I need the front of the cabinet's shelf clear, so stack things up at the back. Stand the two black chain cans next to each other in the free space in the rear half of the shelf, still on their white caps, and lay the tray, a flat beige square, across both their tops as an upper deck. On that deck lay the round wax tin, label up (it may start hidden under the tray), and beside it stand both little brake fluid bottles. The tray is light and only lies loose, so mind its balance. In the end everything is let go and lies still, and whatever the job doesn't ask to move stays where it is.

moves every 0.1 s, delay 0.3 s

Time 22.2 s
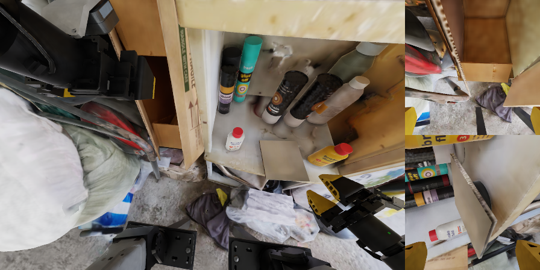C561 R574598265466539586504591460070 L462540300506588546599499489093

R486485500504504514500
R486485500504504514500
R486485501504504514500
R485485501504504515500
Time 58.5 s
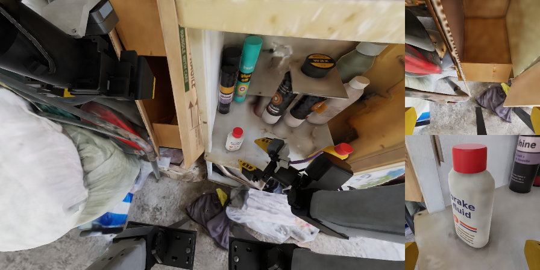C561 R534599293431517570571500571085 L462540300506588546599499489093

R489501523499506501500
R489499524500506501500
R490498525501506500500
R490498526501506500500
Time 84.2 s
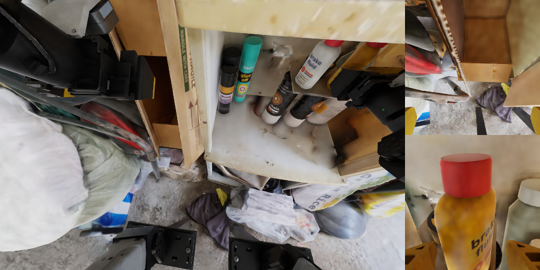C561 R587550317505509599600502495054 L462540300506588546599499489093

R486510470494503502500
R489514477493502503500
R492517480493503503500
R493518482493503504500
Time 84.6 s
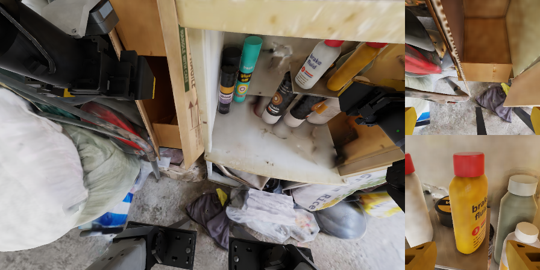C561 R584548307508508599600500492054 L462540300506588546599499489093

R492516482494503503500
R494512484495503502500
R496512485495503502500
R497512487495503502500
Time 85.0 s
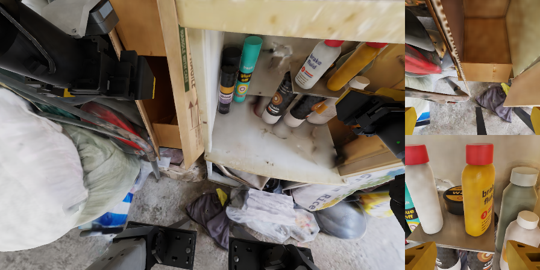C561 R582550303509512599600501491054 L462540300506588546599499489093

R497513487496503502500
R496512486496503502500
R497511487496503502500
R498510490497503501500
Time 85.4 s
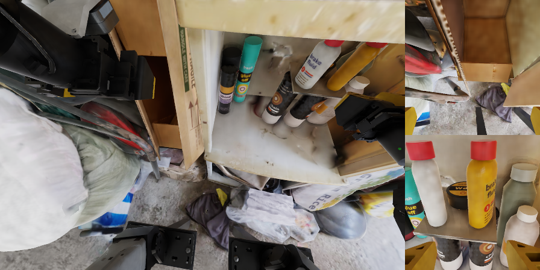C561 R581550300510514599599501490054 L462540300506588546599499489093

R499510493497502501500
R500511494497502502500
R500510494498502502500
R500509494498502502500
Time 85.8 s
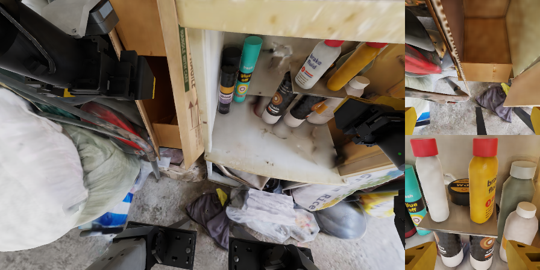C561 R580551299511515598599500489054 L462540300506588546599499489093

R500509494498502502500
R500508494
R500508494498502502500
R500508494498502502500
R500508494
R500508494
R500508494
R500507495
R500504497
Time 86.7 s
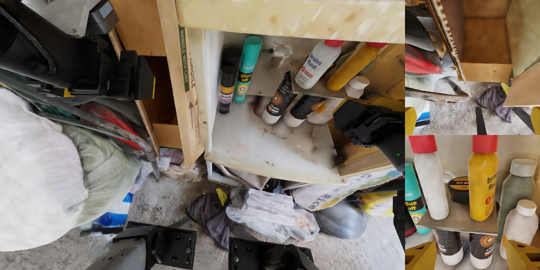C561 R580551299511515598599501489054 L462540300506588546599499489093

R500502499
hold
hold
hold
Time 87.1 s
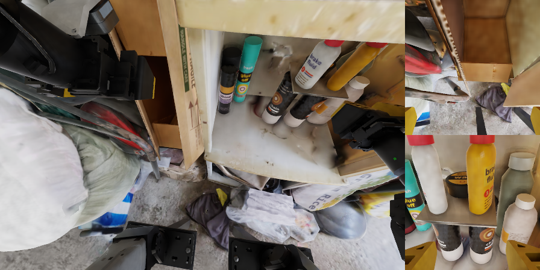C561 R580553298512517598599502487054 L462540300506588546599499489093

hold
hold
hold
hold
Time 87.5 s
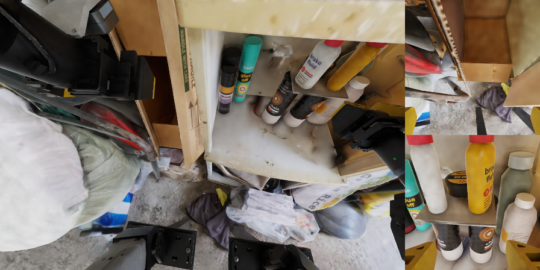C561 R580553298513517598599502487054 L462540300506588546599499489093

hold
hold
hold
hold
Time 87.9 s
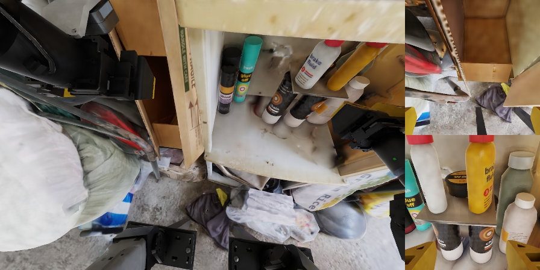C561 R580553298513517598599502487054 L462540300506588546599499489093

hold
hold
hold
hold
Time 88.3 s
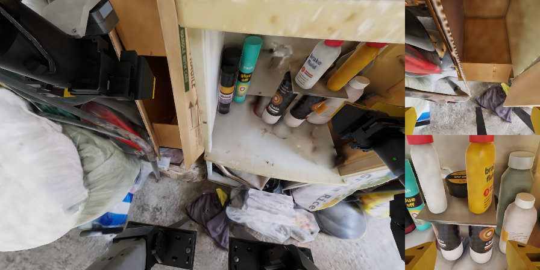C561 R580553298513517598599502487054 L462540300506588546599499489093

done
